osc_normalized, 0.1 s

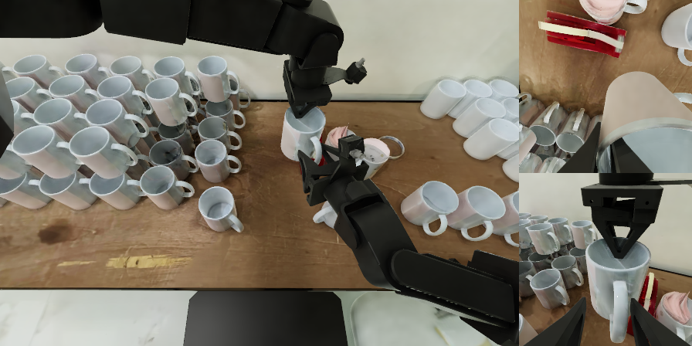R 473 -77 229, 92 34 -20, 35 -94 0, 44. L 573 -59 235, 6 1 -100, -99 -15 -6, 9. Base. Camera 217 26 593, 50 0 -87, 0 -100 0

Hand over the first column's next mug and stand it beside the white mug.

[0.015, -0.001, -0.009, -0.007, 0.013, -0.007, 1.00, 0.000, 0.000, 0.000, 0.000, 0.000, 0.000, 1.00, 0.000, 0.000, 0.000]
